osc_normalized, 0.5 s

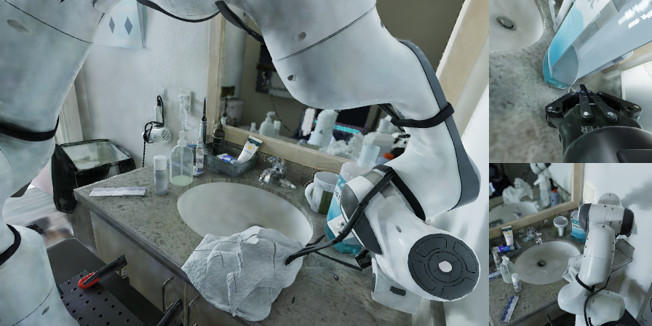R 540 -439 29, 82 10 -56, 50 -61 62, 0. Camera -35 -369 403, 80 45 -39, 53 -84 11

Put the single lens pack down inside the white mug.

[-0.004, 0.000, -0.014, 0.000, 0.000, 0.000, 0.99]
